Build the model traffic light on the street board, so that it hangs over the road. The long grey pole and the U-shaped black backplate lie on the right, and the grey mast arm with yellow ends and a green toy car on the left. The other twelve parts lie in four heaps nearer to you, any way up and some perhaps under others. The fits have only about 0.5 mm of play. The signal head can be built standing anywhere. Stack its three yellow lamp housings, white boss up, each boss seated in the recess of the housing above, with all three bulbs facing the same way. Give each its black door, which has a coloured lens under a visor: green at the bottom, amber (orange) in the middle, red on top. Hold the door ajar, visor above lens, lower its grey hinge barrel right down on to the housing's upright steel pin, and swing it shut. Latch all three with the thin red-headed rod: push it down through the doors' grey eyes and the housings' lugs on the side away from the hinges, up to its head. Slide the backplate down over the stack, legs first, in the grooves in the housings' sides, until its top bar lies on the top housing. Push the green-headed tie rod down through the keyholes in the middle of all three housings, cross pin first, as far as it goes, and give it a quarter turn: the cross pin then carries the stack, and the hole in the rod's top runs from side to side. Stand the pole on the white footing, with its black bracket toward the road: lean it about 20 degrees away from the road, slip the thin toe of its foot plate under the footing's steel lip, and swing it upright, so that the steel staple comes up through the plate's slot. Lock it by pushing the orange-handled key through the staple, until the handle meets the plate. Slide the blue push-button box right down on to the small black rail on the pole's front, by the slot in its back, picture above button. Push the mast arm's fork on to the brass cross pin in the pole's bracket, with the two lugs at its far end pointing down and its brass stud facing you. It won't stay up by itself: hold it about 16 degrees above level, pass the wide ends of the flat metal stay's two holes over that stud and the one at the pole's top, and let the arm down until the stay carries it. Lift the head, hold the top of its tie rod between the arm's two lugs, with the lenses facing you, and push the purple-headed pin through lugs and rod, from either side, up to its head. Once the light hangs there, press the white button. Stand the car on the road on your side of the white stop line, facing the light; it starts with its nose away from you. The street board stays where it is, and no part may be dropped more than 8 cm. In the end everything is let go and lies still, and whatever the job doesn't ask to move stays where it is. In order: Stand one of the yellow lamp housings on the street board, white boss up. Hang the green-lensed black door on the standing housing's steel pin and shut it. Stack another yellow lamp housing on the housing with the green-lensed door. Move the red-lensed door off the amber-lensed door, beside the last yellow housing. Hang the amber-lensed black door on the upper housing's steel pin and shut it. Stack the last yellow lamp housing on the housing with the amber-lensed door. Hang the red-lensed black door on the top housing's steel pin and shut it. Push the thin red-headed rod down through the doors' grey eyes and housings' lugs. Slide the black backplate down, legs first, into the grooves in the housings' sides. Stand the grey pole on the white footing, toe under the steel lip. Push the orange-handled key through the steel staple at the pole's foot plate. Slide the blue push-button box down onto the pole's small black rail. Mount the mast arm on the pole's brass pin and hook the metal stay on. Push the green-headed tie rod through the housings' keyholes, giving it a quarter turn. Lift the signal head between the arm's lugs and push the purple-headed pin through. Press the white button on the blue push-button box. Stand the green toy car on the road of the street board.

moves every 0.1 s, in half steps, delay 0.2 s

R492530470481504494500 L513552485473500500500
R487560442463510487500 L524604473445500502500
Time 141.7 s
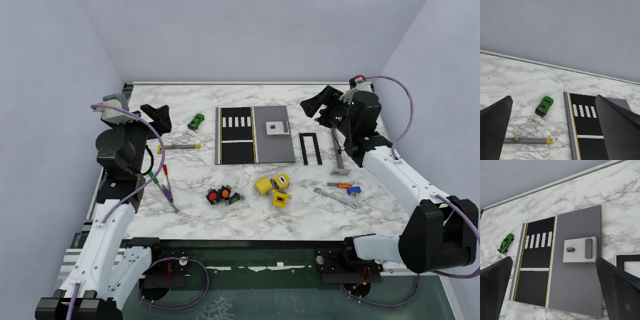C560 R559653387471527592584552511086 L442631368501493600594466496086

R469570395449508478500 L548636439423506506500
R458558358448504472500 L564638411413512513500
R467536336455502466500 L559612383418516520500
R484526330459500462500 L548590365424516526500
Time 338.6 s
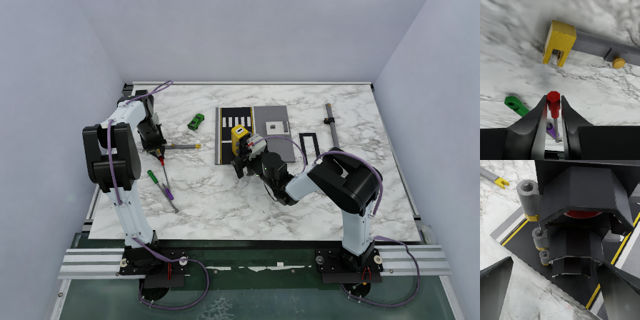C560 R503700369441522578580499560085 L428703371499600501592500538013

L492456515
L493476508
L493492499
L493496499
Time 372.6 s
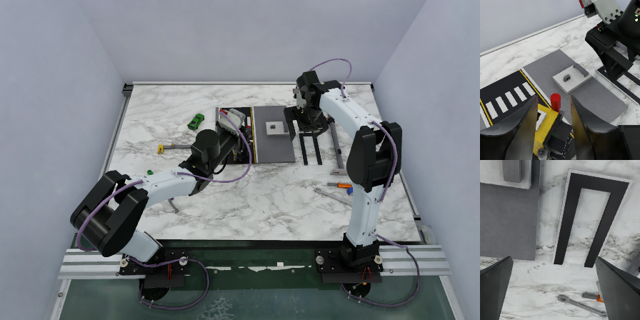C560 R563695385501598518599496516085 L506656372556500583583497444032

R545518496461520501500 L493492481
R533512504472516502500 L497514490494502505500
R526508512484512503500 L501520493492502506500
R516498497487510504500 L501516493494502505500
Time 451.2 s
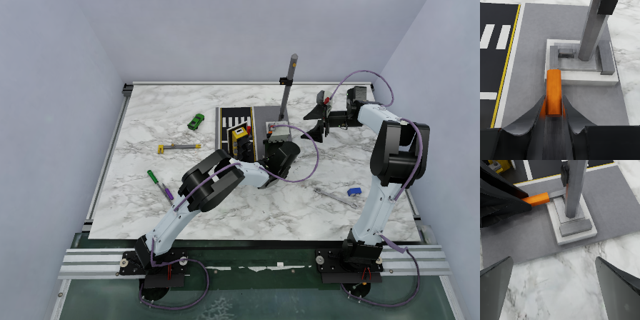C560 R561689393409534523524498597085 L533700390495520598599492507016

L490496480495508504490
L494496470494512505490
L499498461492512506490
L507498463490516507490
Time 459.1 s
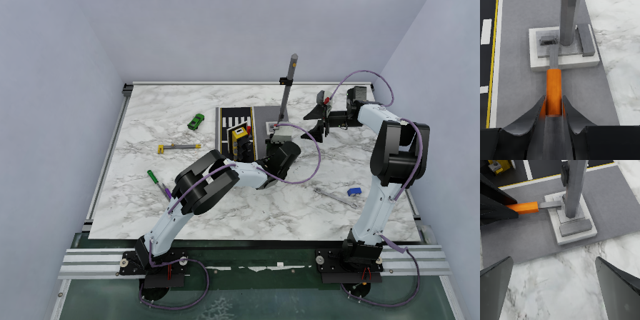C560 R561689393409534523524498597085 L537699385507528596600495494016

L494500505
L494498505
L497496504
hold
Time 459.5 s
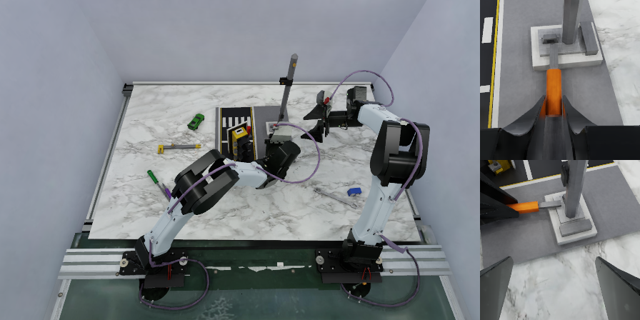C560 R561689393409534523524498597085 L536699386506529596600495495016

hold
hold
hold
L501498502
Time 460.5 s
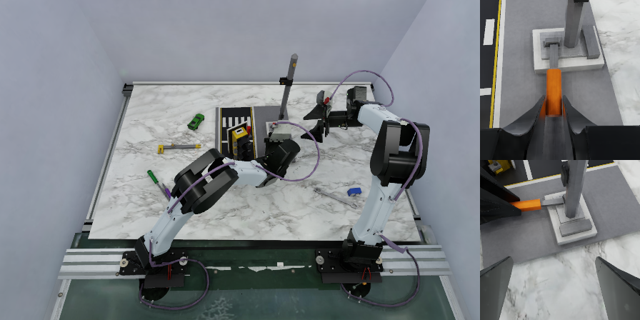C560 R561689393409534523524498597085 L536699387506529596600494496016

L495504504
L495504504
L494504505
L494504505
L494504505
L494502505
L494502505
L494502505
L494502505
L494502505
L495502504
L495502504
L495502504
L495502504
L495502504
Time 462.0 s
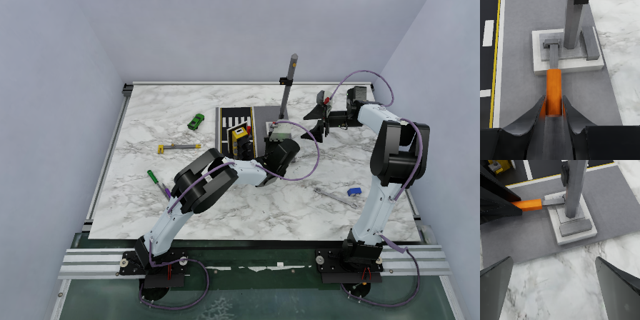C560 R561689393409534523524498597085 L536699387506529595600495495016

L495502504
L495502503
L495502504
L496502502
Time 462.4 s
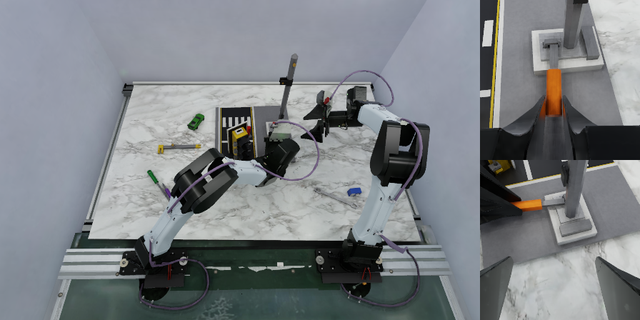C560 R561689393409534523524498597085 L536699387507529595600494494016

L495500503
L495502503
L499500498
L502498495
L501500493
L501502493
L501502493
L501502493
L501502493
L501502493
L501502493
L499502494
L500502496
L500502496
L500502496
L500502496
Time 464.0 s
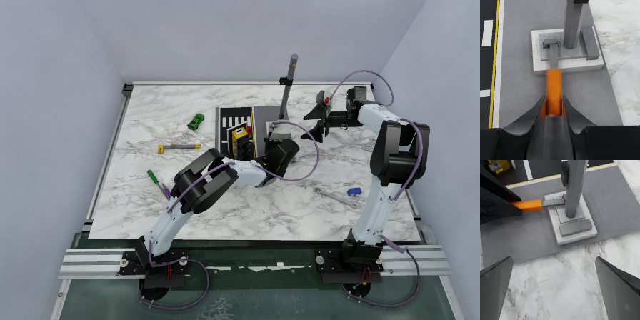C560 R561689393409534523524498597085 L536699387507529596600494494016

L500502496
L500502496
L500502496
L500502496
L503502496
L503504496
L503504496
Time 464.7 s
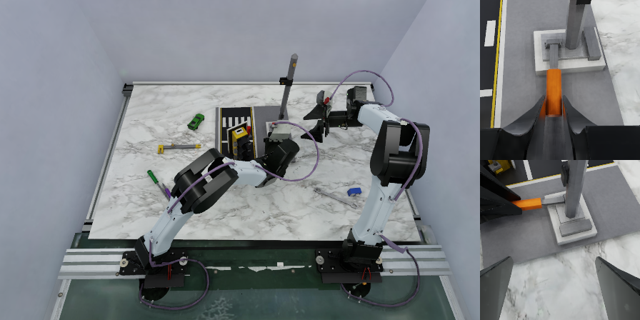C560 R561689393409534523524498597085 L535699387506528596600494496016

L505504496
L505504496
L506502495
L509502491
L510502488
L513502485
L514502487
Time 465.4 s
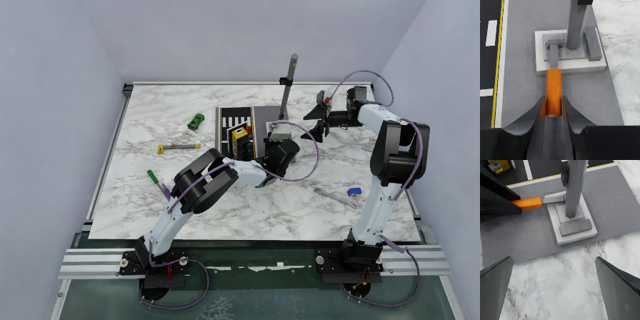C560 R561689393409534523524498597085 L535699387505528596600494497016

L516502488
L514504493
L511504499
L509504500
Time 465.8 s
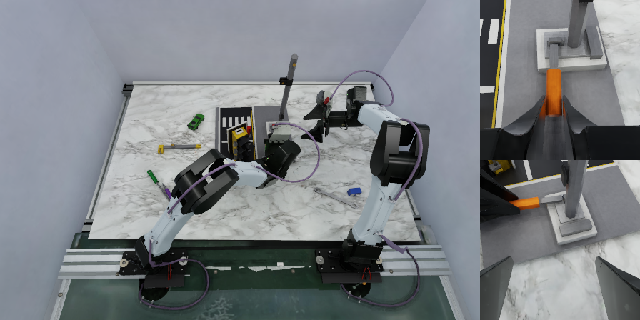C560 R561689393409534523524498597085 L535699386504528596600495498016

L508506503
L504506505
L504506505497504499490
L506506504
L506506504
L506506504
L506506504
L506506504
L508506503
L506506504
L505506502
L505504502
L503504501
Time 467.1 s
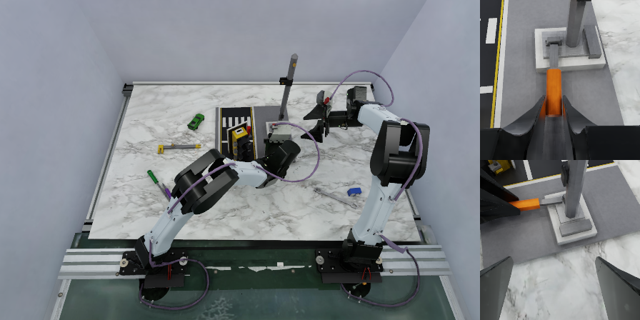C560 R561689393409534523524498597085 L535699386505529596600494496016

L503502501
hold
hold
hold
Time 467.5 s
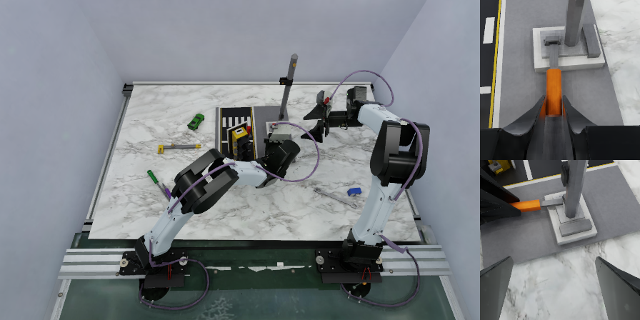C560 R561689393409534523524498597085 L536699386506529596600494496016

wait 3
L498500501
L498502501
L497502504
L495502504
L495502504
L495502504
L495502504
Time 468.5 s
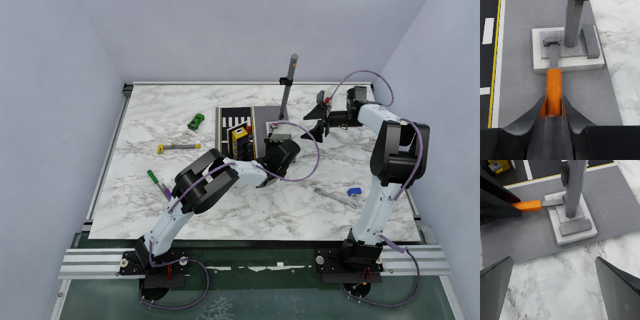C560 R561689393409534523524498597085 L536699387505529596600494496016

L497502504
L497502504
L498502505
L499502507
L497502508
L497502508
L498502505
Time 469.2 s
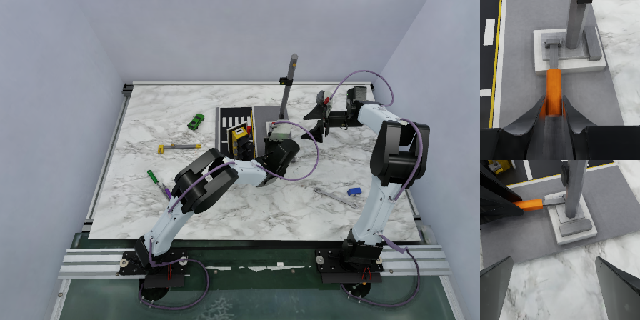C560 R561689393409534523524498597085 L535699387506529596600494496016

L497502504
hold
hold
hold
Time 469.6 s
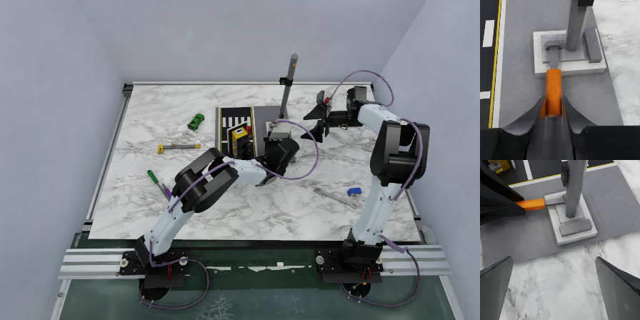C560 R561689393409534523524498597085 L535699388506529596600493496016

hold
L500502504
L503500505
L502500508
L501500511
L502500513
L501500515
L501500515502498499490
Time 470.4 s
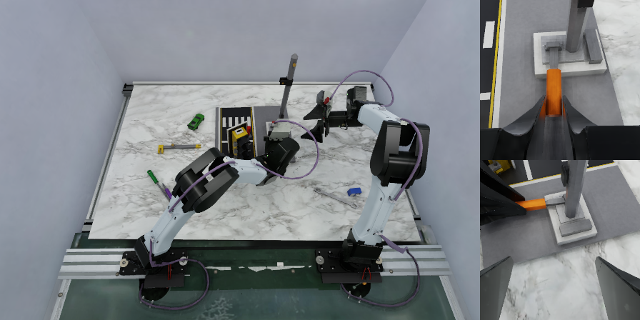C560 R561689393409534523524498597085 L536699388505529596600494496016

L502500517
L503502516503496496490
L504502518503496496490
L504500518503496496490
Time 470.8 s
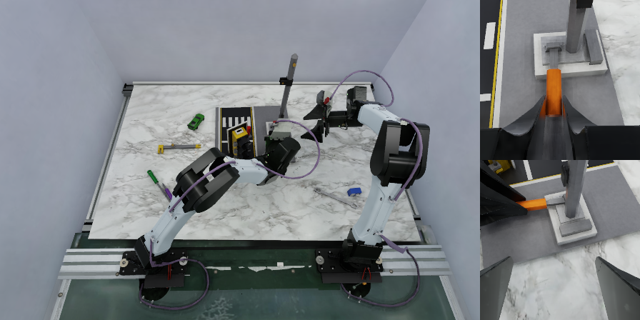C560 R561689393409534523524498597085 L536700389504529596600496497016

L504500518503496496490
L503500516503496496490
L504500509
L503502507503496496490
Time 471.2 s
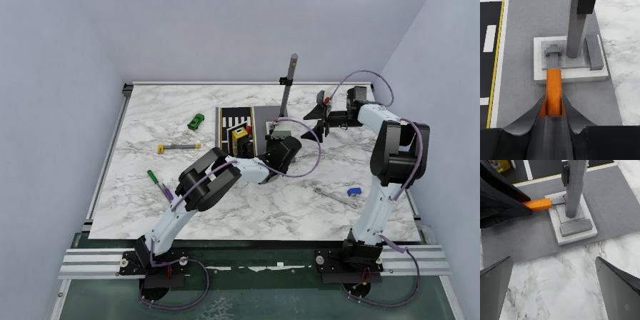C560 R561689393409534523524498597085 L536700391502527596600496499016

L505502506
L503500507
L503500507501496497490
L503502505
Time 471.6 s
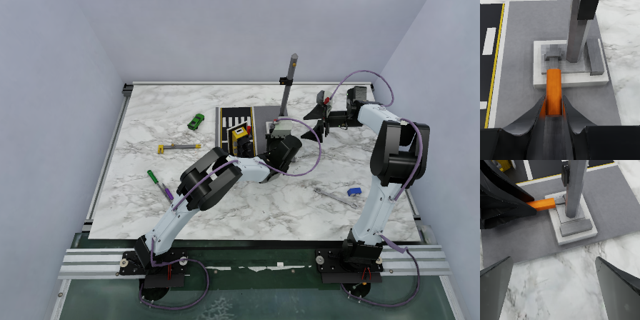C560 R561689393409534523524498597085 L536700392501527596600495500016

L503500505
L501500506
L503500505
L503500505
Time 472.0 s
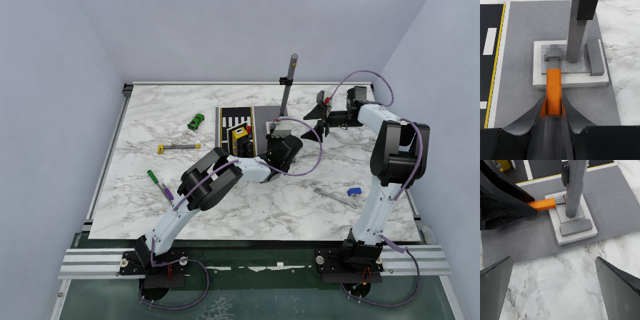C560 R561689393409534523524498597085 L536700392500527596600496501016

L503500505
L501500506
L503500505
L503500505
L501500506
L501500506
L503500505
L503500505
L503500505
L503500505
R529520464492498470460 L501500502501500497524
R558542427484498439460 L502498499500500500524
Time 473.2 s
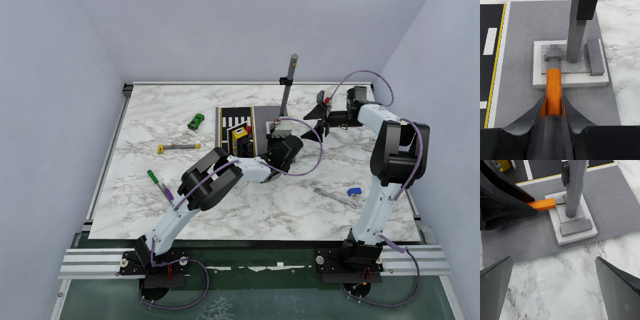C560 R561689393409534523524498597085 L536700392500527596600496502016

R592538393482496409470 L502496499500500500522
R618520372483492392500 L504488498
R625500377490486392500 L506484495
R622496390490484396500 L506484495
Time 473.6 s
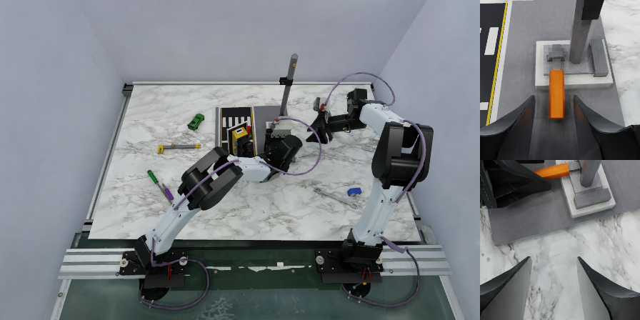C560 R569693383423561520522496597045 L536700393499527596600496502038

R613506407488482406500 L499476470498498501500
R604512416486484416500 L492466446497494504500
R596510422486482420500 L491442413497496504500
R589504423487480422500 L491412389
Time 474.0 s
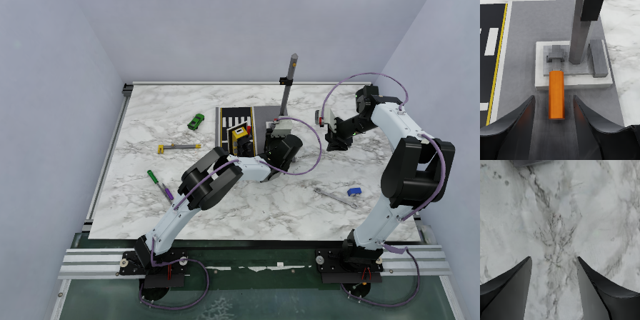C560 R585690371455588517514489598045 L535701392498528596600498503038

R582496418488480421500 L509380391505502496500
R577492411489480423500 L521366410508504489500
R563492396487480428500 L510402444508500489500
R551490386487482433500 L492448466
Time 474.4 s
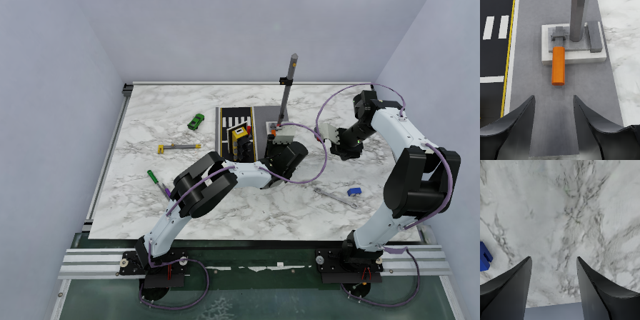C560 R595690361486598510502490599045 L537690379501528596600498500038

R531494385490484443500 L484482477
R516498390494484452500 L485492478
R510522411493488468500 L486492480
R510546429490492480500 L488490479
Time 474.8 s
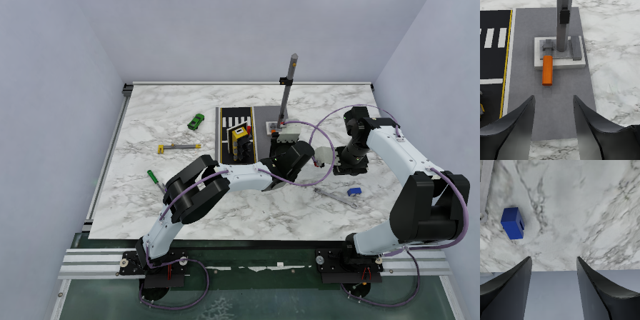C560 R597689344509599507489494599045 L538685377501527596600495500038

R515542457491500486500 L488486484
R513528480495502489500 L497478488
R511508499499500489500 L503476492
R509504500500500491500 L505484496
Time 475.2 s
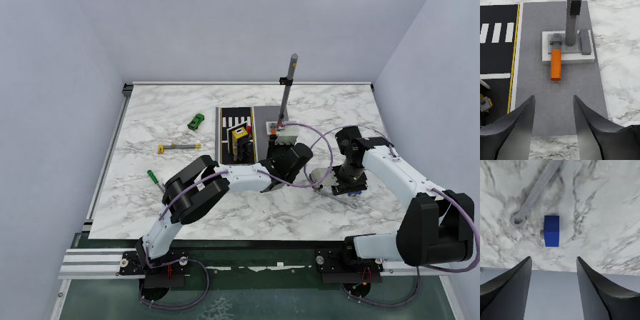C560 R597694335513599503485499599045 L536686376499528596600497502038

R509504496497500490500 L504496498
R508504494497500490500 L502506499
R508504494497502490500 L502508499
R508504494497502495500 L502508499
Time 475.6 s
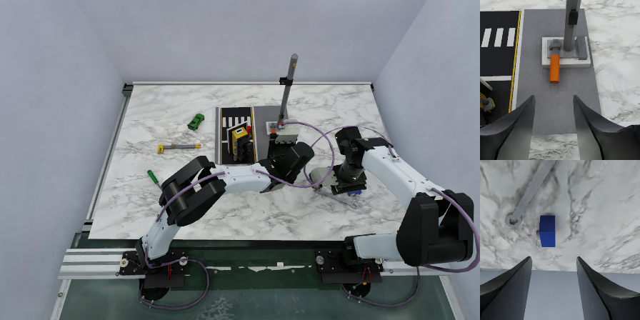C560 R597694336515599505485497599045 L536682375499526597600495502038

R506504495 L502508499
R503504496 L502508499
R501504497 L502508499
L500508500
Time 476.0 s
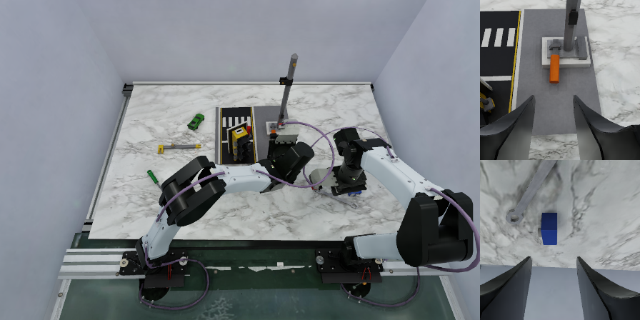C560 R598694335518598504485498599045 L536682375499526597600495502038

L501508502
L501506502
L501506502
L501506502
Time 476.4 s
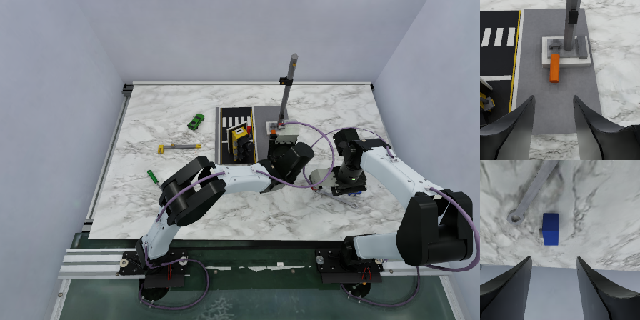C560 R598694335518598504485499599045 L536682375499526596600495502038

L501506502
R509528496500502500500 L501506502
R515556490499504498500 L501506502
R518570491 L501506502
R516566501 L503506501
R511534517508500498500 L503504501
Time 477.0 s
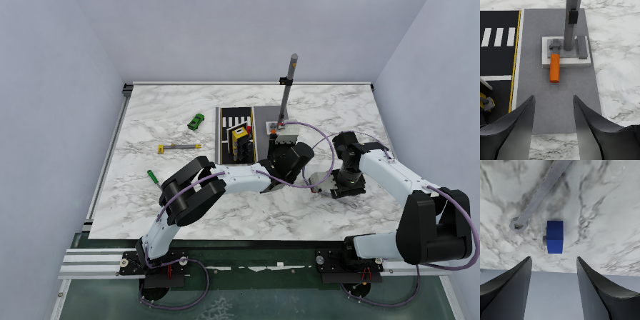C560 R599701332518598500487502599045 L536682375499526596600495502038

R506514522511498499500 L503504501
R504500518509496500500 L501502502
R505498511506496499500
R504498505
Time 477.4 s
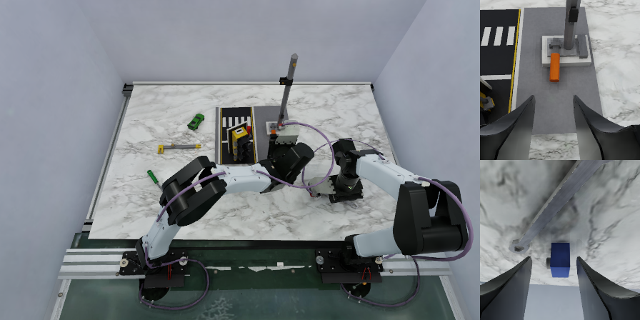C560 R600706333518598502489500599045 L536683375499527596600496502038

R504496505
R504496505502496499460
R504494503502496499460
R502496504502498499467
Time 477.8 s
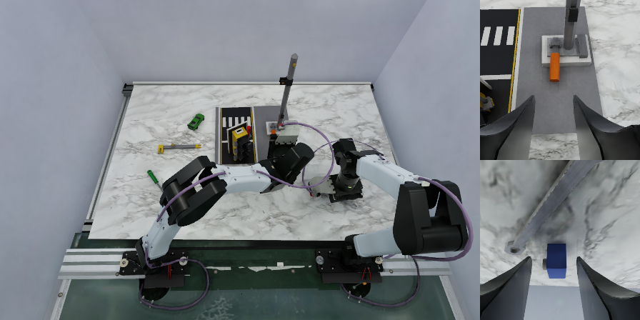C560 R601706334518598503488499599032 L536683375499527596600496502038

R501496502502498499481
R501496502502500499481
R500496500502500499481
R500474500
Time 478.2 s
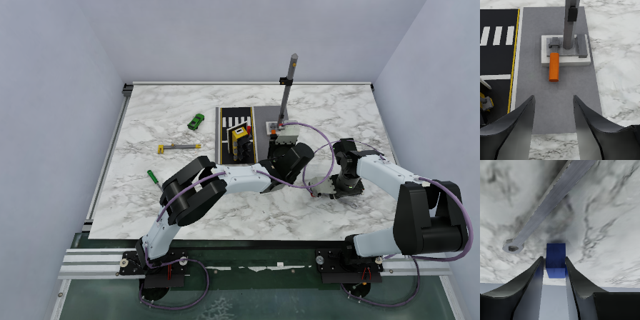C560 R601706334518598503486499599020 L536683375499527596600496502038

R499452498
R499428498
R497410504
R498428505
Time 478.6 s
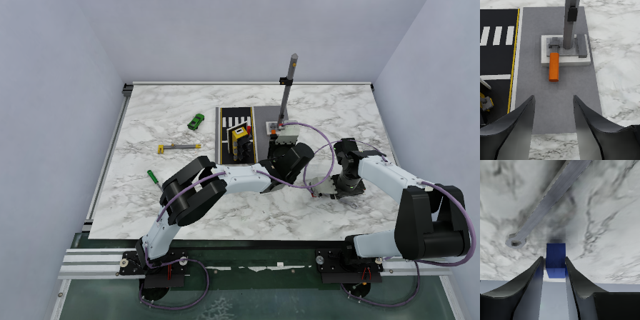C560 R601702333519598504486498599020 L536683375499527596600496502038

R499458498
R500484491491502500490
R498490496494502501490
R497490504
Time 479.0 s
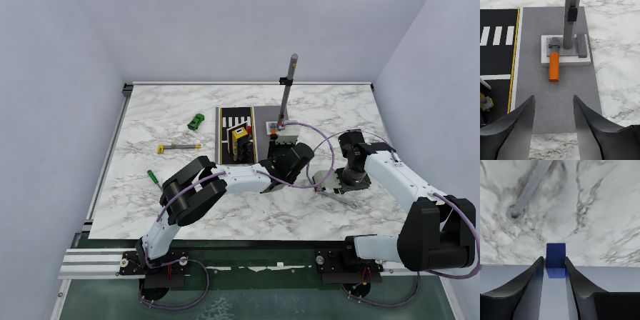C560 R601695334519598505486498599020 L536683375499527596600496502038

R497490508
R497492508
R498496505
hold
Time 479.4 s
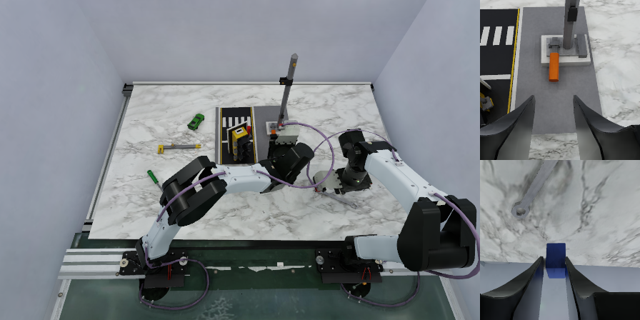C560 R601693334519598505486498599020 L536683375499527596600496502038

hold
hold
hold
hold
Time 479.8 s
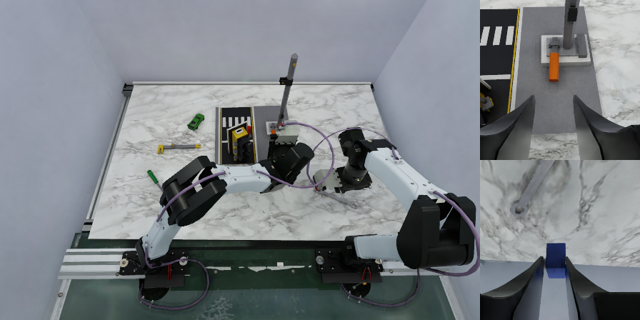C560 R601693334519598503486499599020 L536683375499527596600496502038

R486492516514518515490
R474482533526536532490
R467464560543556548490
R463452585557566559490
R464442600566568568490
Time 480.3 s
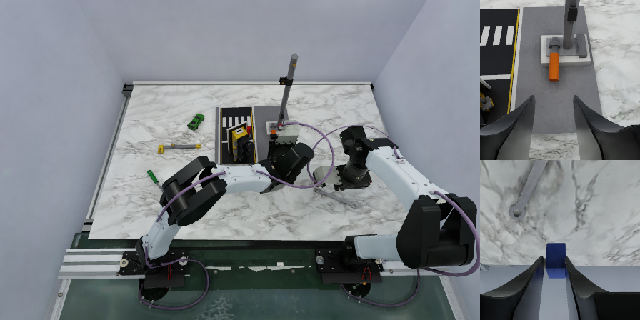C560 R600692336511599507499493600020 L536683375499527596600496502038

R464434609570566571490
R465430615573560576490
R464426622576556579490
R465424628580548581490
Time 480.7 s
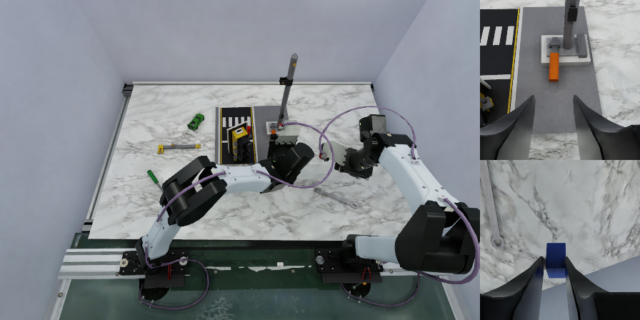C560 R597686347491594533538473588020 L536683375499527596600496502038

R467422629581542585490
R467440616577530585490
R471452605573522582490
R472466589564512573490
